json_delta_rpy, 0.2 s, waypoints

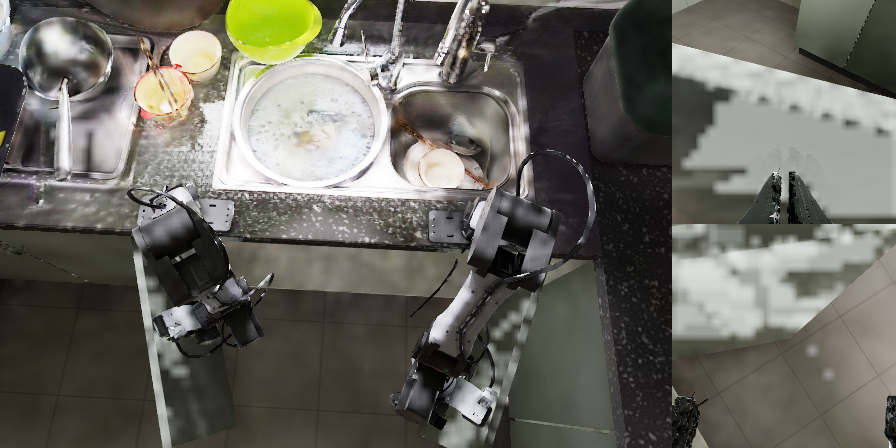R -345 -260 -41, -34 -39 -86, -84 53 9, 94. L -248 323 -75, -42 77 -48, 85 52 9, 7. Camera -349 -32 981, 33 2 -94, 6 -100 0

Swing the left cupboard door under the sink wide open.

{"right": {"position": {"x": -17.1, "y": -3.0, "z": 24.2}, "rotation": {"roll": -1.2, "pitch": 5.3, "yaw": 0.9}}, "left": {"position": {"x": -25.5, "y": -35.7, "z": 25.9}, "rotation": {"roll": -1.3, "pitch": 9.9, "yaw": 5.1}, "grip": 0.52}}
